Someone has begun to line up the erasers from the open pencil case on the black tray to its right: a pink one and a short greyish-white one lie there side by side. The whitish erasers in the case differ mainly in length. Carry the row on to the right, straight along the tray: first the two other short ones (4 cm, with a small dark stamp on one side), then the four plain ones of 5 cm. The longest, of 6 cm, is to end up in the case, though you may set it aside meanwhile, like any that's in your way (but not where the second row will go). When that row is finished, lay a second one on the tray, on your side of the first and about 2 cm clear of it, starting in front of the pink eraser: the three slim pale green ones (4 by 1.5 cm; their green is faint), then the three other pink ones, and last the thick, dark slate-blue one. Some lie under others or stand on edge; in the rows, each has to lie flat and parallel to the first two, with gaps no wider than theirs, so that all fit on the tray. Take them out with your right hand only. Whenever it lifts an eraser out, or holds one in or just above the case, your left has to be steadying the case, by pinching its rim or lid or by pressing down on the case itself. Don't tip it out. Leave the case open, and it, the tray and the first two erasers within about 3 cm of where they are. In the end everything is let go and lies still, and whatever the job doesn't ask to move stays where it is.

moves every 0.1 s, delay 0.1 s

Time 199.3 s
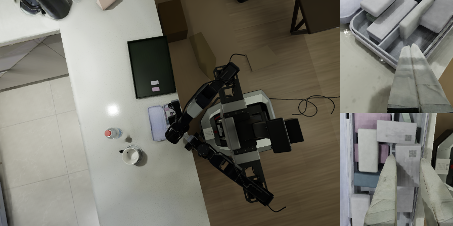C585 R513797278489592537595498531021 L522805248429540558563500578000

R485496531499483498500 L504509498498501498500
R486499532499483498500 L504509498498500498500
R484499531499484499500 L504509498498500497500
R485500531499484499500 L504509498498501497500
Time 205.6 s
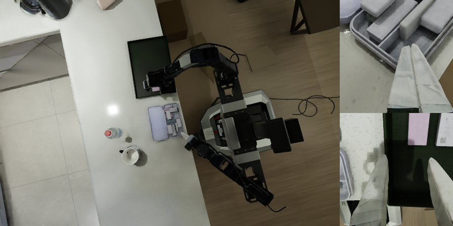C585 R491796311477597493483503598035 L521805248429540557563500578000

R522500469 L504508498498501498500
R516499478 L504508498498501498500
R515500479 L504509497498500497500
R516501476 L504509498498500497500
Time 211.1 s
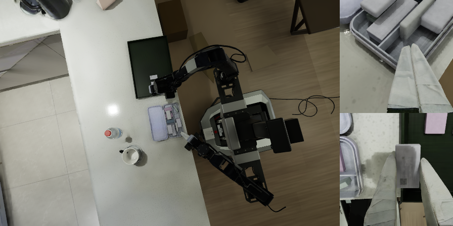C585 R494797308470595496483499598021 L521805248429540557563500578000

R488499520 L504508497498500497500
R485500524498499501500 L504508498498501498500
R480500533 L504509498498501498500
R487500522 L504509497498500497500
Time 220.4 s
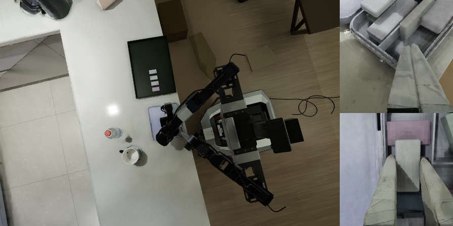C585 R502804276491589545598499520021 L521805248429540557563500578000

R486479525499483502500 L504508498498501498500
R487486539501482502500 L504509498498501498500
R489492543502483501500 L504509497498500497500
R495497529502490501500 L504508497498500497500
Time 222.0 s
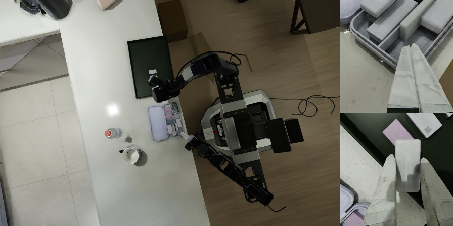C585 R488798313462589523551500586021 L521805248429540557563500578000

R493498528500492501500 L504509498498501498500
R491499528500483500500 L504508498498501498500
R493499526500491501500 L504509497498500497500
R493499529500492501500 L504509497498500497500
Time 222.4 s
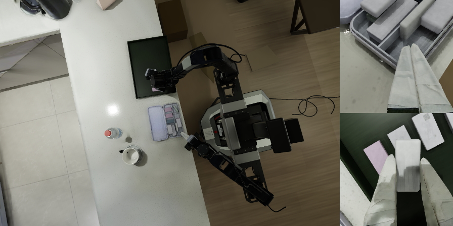C585 R485798324458589516534500594021 L521805248429540557563500578000

R490500528500484500500 L504509497498501498500
R492499526500492501500 L504509498498501498500
R492501528500492501500 L504509498498500497500
R490503525500485501500 L504509497498500497500
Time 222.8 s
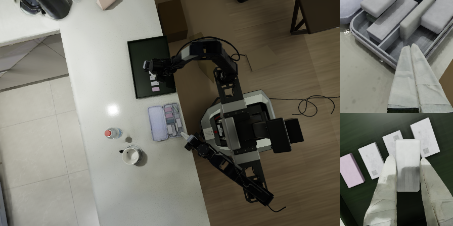C585 R482798333456589508518500598021 L521805248429540557563500578000

R491502527500491501500 L504509498498501497500
R493504523500493500500 L504509498498501497500
R493505517500491500500 L504508497497501497500
R494505517500492500500 L504508497497501497500
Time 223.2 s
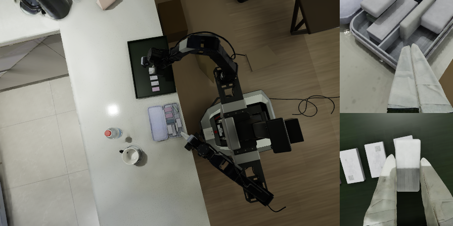C585 R479799341454589500501501600021 L521805248429540557563500578000

R496505516501494500500 L504509498498500498500
R496503512501496500500 L504508498
R497503508500496500500 L504508498498501498500
R498504507500496501500 L505508498498501497500
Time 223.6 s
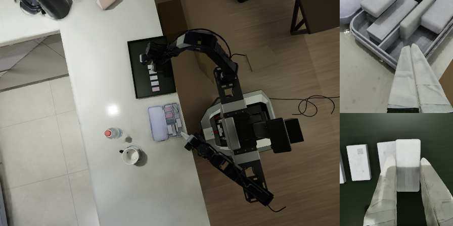C585 R477801345455589496492500600021 L521805248429540557563500578000

R498505508500496501500 L504509497498500497500
R498506507500496500500 L504508497498500498500
R499506507500497500500 L504508497498501498500
R498503506 L505509498498501497500
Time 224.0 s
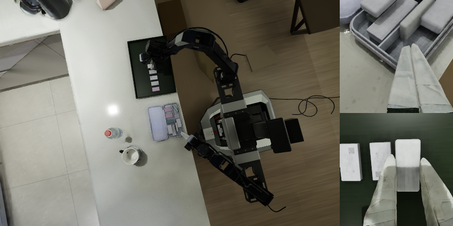C585 R477803347455589493486501599021 L521805248429540557563500578000

R499501504 L504509497498500497500
R499499502 L504508498498500498500
L504508497498501498500
L505509498498501497500
L504509497498500497500
L504508497498500498500
L504508498498501498500
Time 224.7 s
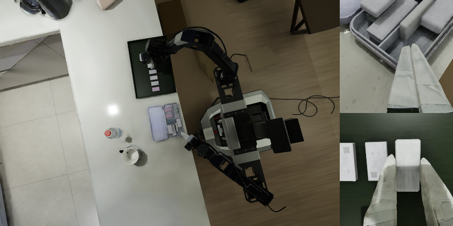C585 R477804348455589493486501599021 L521805248429540557563500578000

L505509498498501498500
L504508497498500497500
L504508498498500497500
L504508498498501498500
R500505500501499500500 L504508498498501498500
R499510499 L504509497498500497500
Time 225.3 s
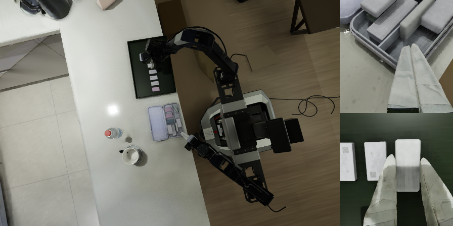C585 R476803348455589493485500599021 L521805248429540557563500578000

R500511498 L504509497498500497500
R503512499 L504509498498501498500
R502508500 L504508498498501498500
R501506500 L504508497498500497500
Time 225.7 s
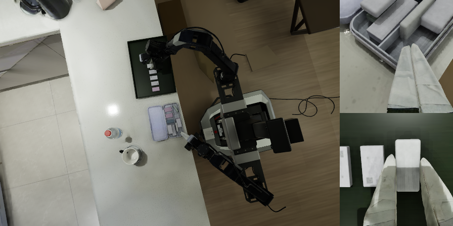C585 R476806349454589493485500599021 L521805248429540557563500578000

R501504500501500499514 L504509497498500497500
R502503500501500499506 L504509498498501498500
R502502499 L504508498498501498500
R502502499 L504509498498500497500
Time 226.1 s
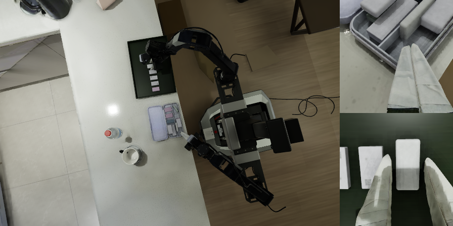C585 R476807349454589493485500599029 L521805248429540557563500578000

R502502499 L504509497498500497500
R501502500 L504508498498501498500
R501502500 L504508498498501498500
R499489500 L504508498498500497500
R498475500 L504509497498500497500
R502468483501500499533 L504508498498501498500
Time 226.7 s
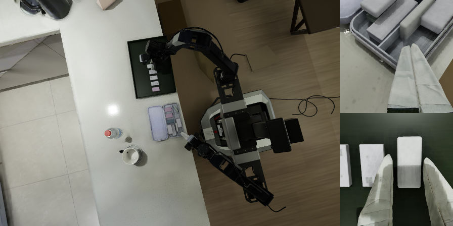C585 R477806348456590492485501599027 L521805248429540557563500578000

R506466466501500500533 L504508498498501498500
R512480457501498499520 L504509497498500497500
R514493461 L504509497498500497500
R516501464 L504508498498501498500
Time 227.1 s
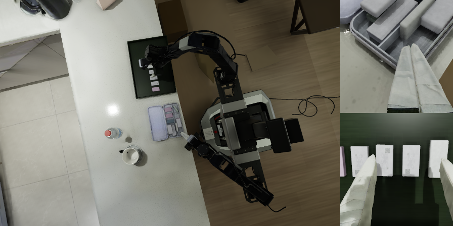C585 R477795336455589492483500599060 L521805248429540557563500578000

R512502478 L504508498498501498500
R511502476 L504508497498500497500
R511500473502501499500 L504509497498500497500
R514500464 L504509498498501498500
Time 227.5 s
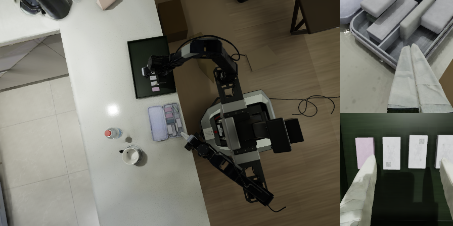C585 R482796325457590492484501599060 L521805248429540557563500578000

R510500476 L504508498498501498500
R510501478 L504509497498500497500
R511501473501501499500 L504509497498500497500
R513501463 L504508498498501498500
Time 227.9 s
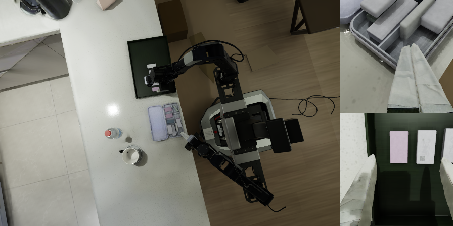C585 R486796314458590492483501599060 L521805248429540557563500578000

R508500477 L504508498498501498500
R508500479502499499500 L504509497498500497500
R510500474 L504508497498500497500
R512500463501499499500 L504508498498501498500
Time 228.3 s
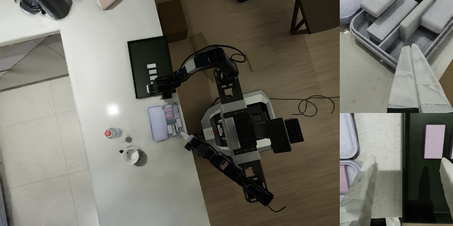C585 R489796303459591492483501598060 L521805248429540557563500578000

R508500476 L504508498498501498500
R507501479 L504509498498500497500
R509502474502501499500 L504509498498500497500
R512501464 L504508498498501498500
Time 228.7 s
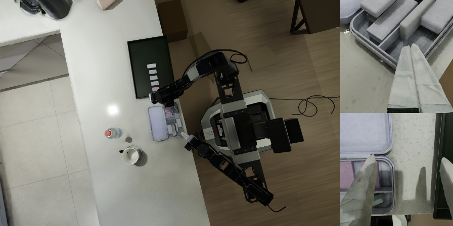C585 R492795292459591492482501598060 L521805248429540557563500578000

R507500476 L504508498498501498500
R506500478501500499500 L504509497498500497500
R508501474 L504509497498500497500
R511501464 L504508498498501498500
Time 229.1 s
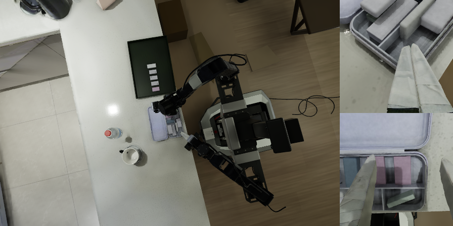C585 R495795281461592491482502598060 L521805248429540557563500578000

R508500476 L504508498498501498500
R506501478502499500500 L504509497498500497500
R507503474 L504509497498500497500
R509503467501499500500 L504508498498501498500
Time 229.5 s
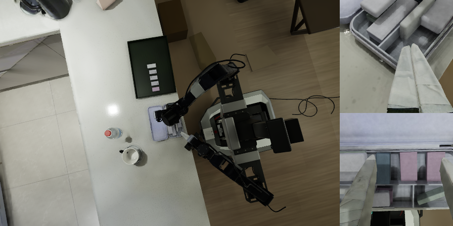C585 R498795271462592492482501598060 L521805248429540557563500578000

R508503478 L504508498498501498500
R504503485 L504509497498500497500
R503504487 L504508497498500497500
R504505485502500500500 L504508498498501498500
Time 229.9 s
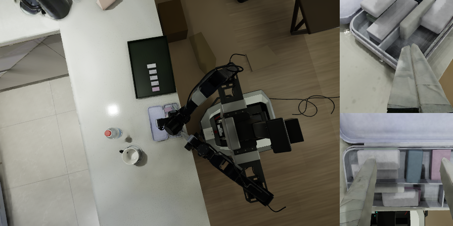C585 R501797261463592491481502598060 L521805248429540557563500578000

R505505487 L504509498498501498500
R502503491 L504509497498500497500
R501501496 L504508497498500497500
R501502497 L504508497498501498500
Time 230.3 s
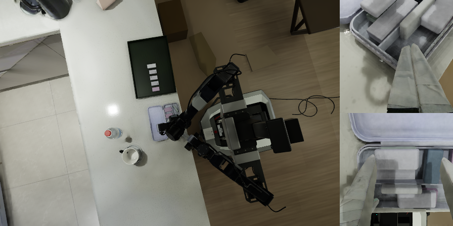C585 R503798256464593491480501598060 L521805248429540557563500578000

R501504497 L504509498498501498500
R501505496 L504509497498500497500
R501506496 L504508497498500497500
R501505496 L504508497498501498500
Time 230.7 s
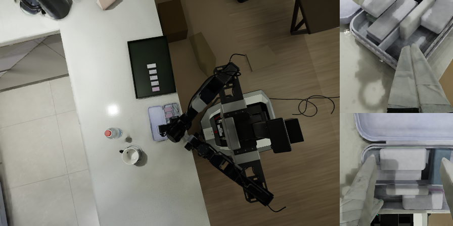C585 R503800255464593491480501598060 L521805248429540557563500578000

R500503498 L504508498498501498500
L504509498498500497500
L504508497498500497500
L504508498498501498500
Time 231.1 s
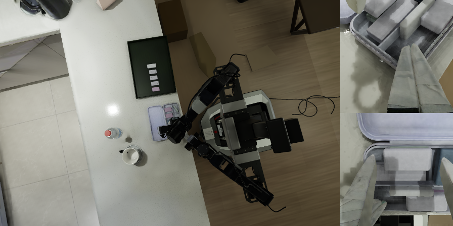C585 R504801254464593492480501598060 L521805248429540557563500578000

L504508498498501498500
L504508497498500497500
L504509497498500497500
L504509498498501498500
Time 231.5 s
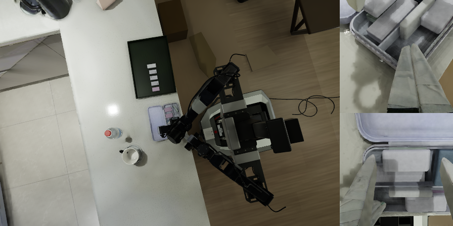C585 R503801254463593492480500598060 L521805248429540557563500578000

L504508498498501498500
L504508497498500497500
L504508497498500497500
L504508497498501498500
R500506500500500499500 L504508498498501498500
R501512500 L504509497498500497500
R501512501 L504509498498500497500
R502510501 L504509498498501498500
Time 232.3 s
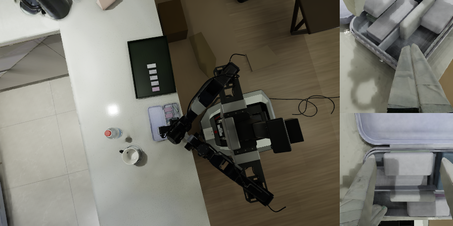C585 R503803253463593492480500598060 L521805248429540557563500578000

R501505501499501499484 L504508498498501498500
R501503501499501499484 L504508497498500497500
R501501501500500499491 L504508497498500497500
R501501500500500499494 L504509498498501498500
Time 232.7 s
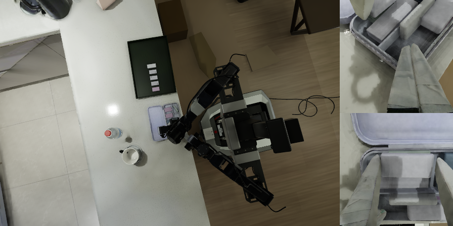C585 R503804254463593493481500598051 L521805248429540557563500578000

R501501500500500499494 L505509498498501498500
R501501500500500499494 L504508497498500497500
R499490500499501499504 L504509497498500497500
R497479501 L504508498497501497500
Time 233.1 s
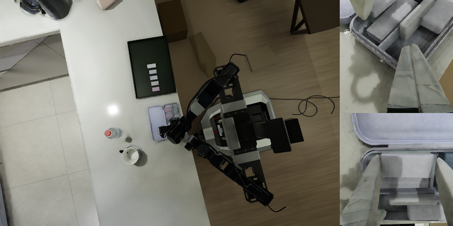C585 R503804254463593493481500598050 L521805248429540557563500578000

R493478514499507500500 L504508498497501497500
R488480526499514501500 L504509497498500497500
R490487530500513500500 L504508497
R492494532501512500500 L504508497
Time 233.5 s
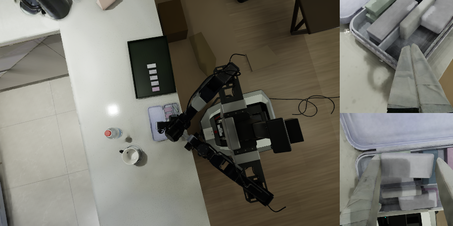C585 R501797259463593496493501600050 L521806248429541557563500578000

R493498536501514499500 L504508498
R493499535500513499500 L504508498
R492499537500513500500 L505508498
R493499538500514500500 L505508498
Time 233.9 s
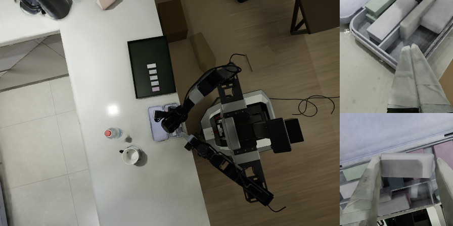C585 R498796272464593503511501599050 L521806248429541557563500578000

R493500535500513500500 L505508498498501498500
R492499535501514500500 L505509498498501498500
R491499537500515500500 L504508498
R491499533500513500500 L504508497498500498500
